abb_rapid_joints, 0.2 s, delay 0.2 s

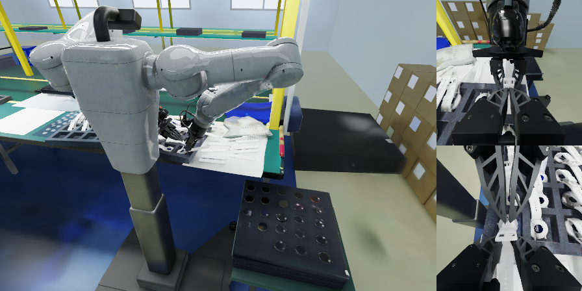R joints -150 14 105 -140 39 25 15, 181 -134 37, 2 46 -89, 100 -4 0, 19. L joints 158 87 -109 -129 -79 -34 21, 182 -94 79, -4 -82 -57, -100 5 0, 0. Camera -600 -436 612, 81 17 -56, 21 -98 0
T_ROB_R: MoveAbsJ [-150.4,14.3,105.4,-140.1,39.0,25.3,15.4], vmax, fine, tool0;
T_ROB_R: g_MoveTo 18.9;
T_ROB_L: MoveAbsJ [157.5,86.8,-109.3,-129.2,-79.4,-34.0,21.2], vmax, fine, tool0;
T_ROB_L: g_MoveTo 0.0;

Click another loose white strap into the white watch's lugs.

T_ROB_R: MoveAbsJ [-140.4,3.4,98.1,-140.1,30.4,25.2,25.9], vmax, fine, tool0;
T_ROB_R: g_MoveTo 33.7;
T_ROB_L: MoveAbsJ [156.3,85.6,-107.2,-130.2,-77.6,-35.2,20.9], vmax, fine, tool0;
